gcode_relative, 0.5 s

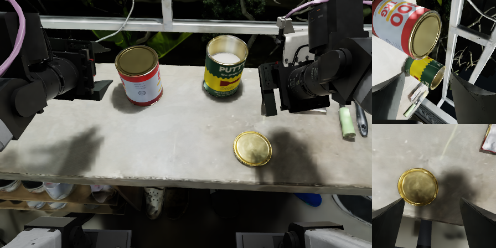R 287 -208 151, 50 9 -86, 19 -98 0, 75. L 342 177 215, 81 -8 -59, 58 -5 81, 63. Camera -9 -7 586, 50 2 -87, 2 -100 -1

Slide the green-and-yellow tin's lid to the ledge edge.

T1 G91 G1 X-2.3 Y25.4 Z-61.1 A0.4 B-0.7 C3.5 S72.5
T2 G91 G1 X-47.6 Y19.5 Z14.4 A-0.3 B0.1 C0.1 S86.8
